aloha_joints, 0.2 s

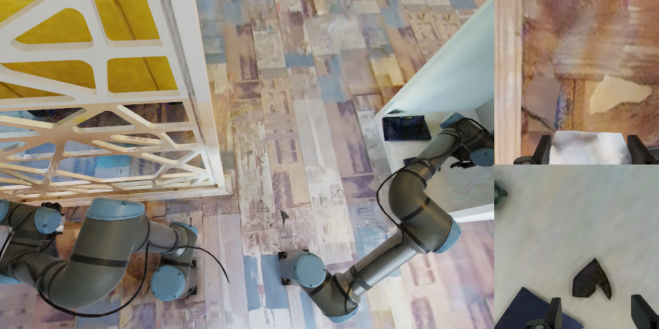R joints -144 -149 -32 -91 91 -9, 400 -1014 119, 0 0 -100, -71 -71 0, 62. L joints -14 -100 -112 -57 90 -199, 252 711 125, -2 -1 -100, -100 -7 2, 70. Camera 60 3 1210, 34 -7 -94, -9 -100 4
[-0.250, -1.743, -1.955, -0.996, 1.577, -3.468, 0.79, -2.507, -2.603, -0.554, -1.583, 1.583, -0.155, 0.71]

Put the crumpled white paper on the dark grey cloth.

[-0.153, -1.934, -1.835, -0.921, 1.568, -3.507, 0.35, -2.507, -2.603, -0.554, -1.583, 1.583, -0.155, 0.71]
